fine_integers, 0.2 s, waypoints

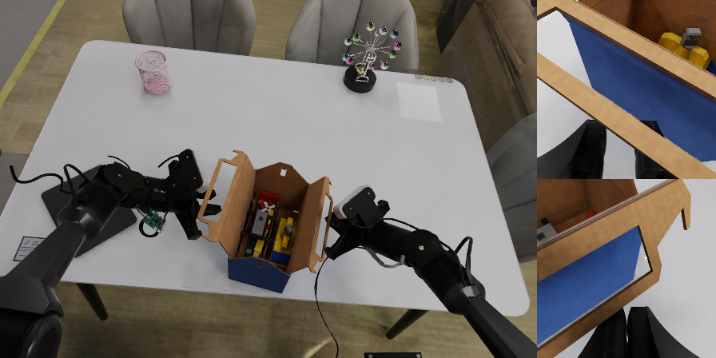R 319 -140 144, 56 47 -68, 68 -74 5, 0. L 333 116 156, 29 -66 -69, -93 -37 -3, 18. Camera 6 47 814, 51 -6 -86, 3 -100 9
31901,-13993,14388,-24818,-9962,-10989,0,33317,11636,15630,21109,-14426,9236,1800

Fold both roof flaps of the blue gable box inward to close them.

31213,-10767,18448,-24243,-9984,-10816,0,32359,9211,18640,20768,-14297,9222,846
